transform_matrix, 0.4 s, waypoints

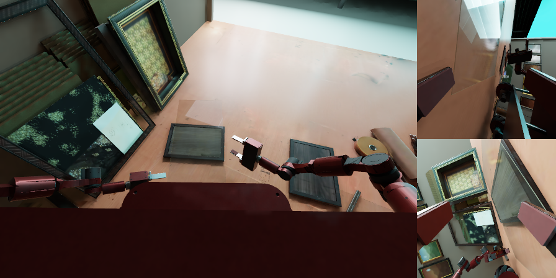R 585 -143 134, 66 72 -21, -30 -1 -95, 92. L 400 226 86, 31 -88 -36, 13 -34 93, 92. Base. Camera 95 0 907, 56 -1 -83, 1 -100 1
right matrix: 0.685 -0.302 0.662 0.585 -0.696 -0.007 0.718 -0.143 -0.213 -0.953 -0.215 0.134; gripper: 0.092
left matrix: 0.943 0.129 0.306 0.400 0.332 -0.336 -0.881 0.226 -0.011 0.933 -0.359 0.086; gripper: 0.092
base: 0.000 0.000 0.000

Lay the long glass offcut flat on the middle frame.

left matrix: 0.958 0.112 0.262 0.380 0.285 -0.368 -0.885 0.227 -0.002 0.923 -0.384 0.068
base: 0.000 0.000 -0.001
